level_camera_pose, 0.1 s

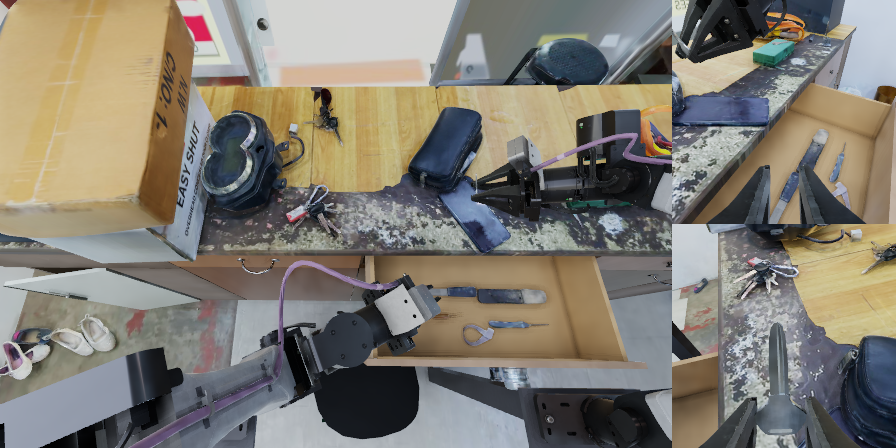R 255 485 258, -88 46 16, 22 10 97, 24. L 140 481 71, 88 20 43, 45 -6 -89, 15. Camera 797, -1 93 37, 100 1 0
R564621314412546516522510597024 L535620268588520543545494411015

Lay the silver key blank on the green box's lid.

R584624312431572510530515594020 L535631260569533564569496428008
